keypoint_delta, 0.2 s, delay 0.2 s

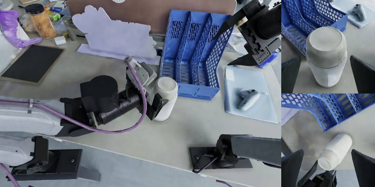R 253 259 337, -12 83 54, 61 49 -62, 86. L 59 364 258, 81 9 58, 58 0 -81, 87. Camera 555, 2 83 56, 100 -2 0

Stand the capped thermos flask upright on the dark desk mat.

R503497497502497506509500501 L518508509500503497502502499
